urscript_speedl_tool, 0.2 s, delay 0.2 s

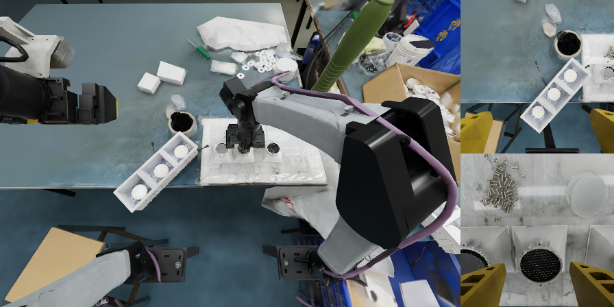R 45 502 281, -1 99 15, 100 1 2, 62. L -276 254 213, -2 89 46, 100 1 3, 94. Camera 556, 0 90 44, 100 0 0

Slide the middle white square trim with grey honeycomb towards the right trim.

speedl(in_tool([0.000, 0.000, 0.000, -0.01, 0.02, 0.01]), a=5) # right
rq_move(88) # right
speedl(in_tool([0.000, 0.000, 0.000, 0.00, 0.00, 0.00]), a=5) # left
rq_move(0) # left
